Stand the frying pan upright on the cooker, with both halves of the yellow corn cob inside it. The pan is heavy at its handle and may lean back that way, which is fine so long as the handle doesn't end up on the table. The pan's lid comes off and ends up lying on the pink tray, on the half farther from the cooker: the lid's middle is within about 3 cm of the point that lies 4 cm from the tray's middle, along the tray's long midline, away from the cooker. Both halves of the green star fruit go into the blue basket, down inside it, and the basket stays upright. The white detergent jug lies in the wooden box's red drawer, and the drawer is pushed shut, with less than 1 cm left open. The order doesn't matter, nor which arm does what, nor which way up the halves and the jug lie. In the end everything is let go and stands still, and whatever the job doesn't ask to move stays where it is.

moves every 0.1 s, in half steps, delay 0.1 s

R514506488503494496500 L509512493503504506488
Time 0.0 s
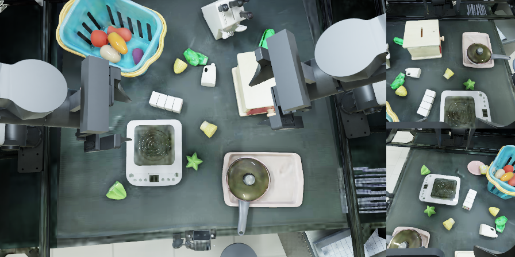C582 R529616278428568487484502599073 L470618272573568503505498400072

R529512478507488493500 L518526488505506511488
R567526450514474484500 L544564472510516528493
R605544427522458473500 L564604458517524543507
R640566416529446462500 L579636450523534556500
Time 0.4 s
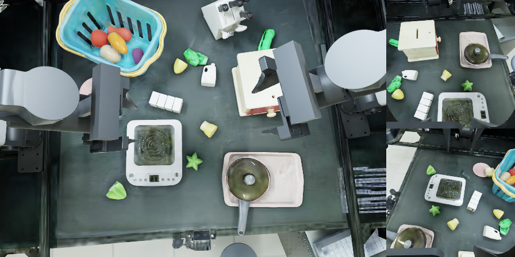C582 R532615272429568482476501597073 L475620269571571500501500400061

R658586420534442454500 L575650452526538562500
R667598425537440452500 L569648453526544564500
R669602432538438455500 L563644454524546564500
R662594439534438460500 L550638456520548563500
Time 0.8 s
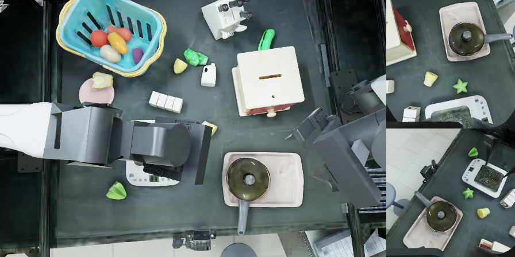C582 R553621252447578466443497582073 L493641258550587496481506402061

R653586444529440464500 L538636457516548565500
R618572463524456471500 L510612467510542558500
R589562480520468474500 L487588476505534551500
R555552499519484478500 L457554488503524541500
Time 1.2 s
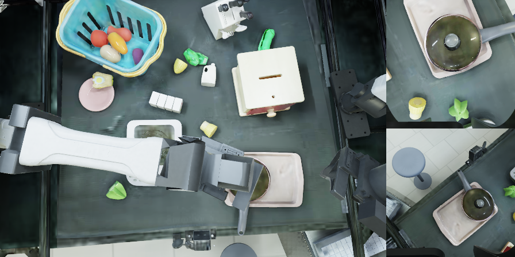C582 R573627240467585458420498559073 L508658251531595495461508408061

R535548511519494480500 L452532494502516533500
R526544516519498482500 L450524495501510526500
R526544518519498482500 L460526495501508522500
R526542518518498484500 L467530494499508520500
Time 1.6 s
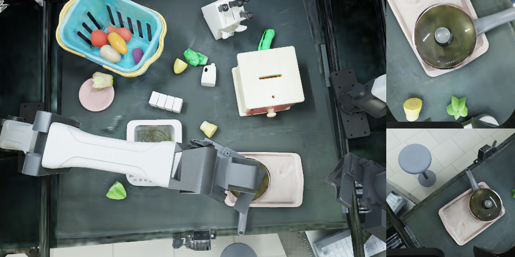C582 R575628238470585458417499556073 L507660251524597495456506411061

R526542518518498484500 L469530494499508520500
R522538517516498486500 L473530492500506518500
R514524514510500489500 L480526495500504514500
R509510507505500495500 L490514497499502506500
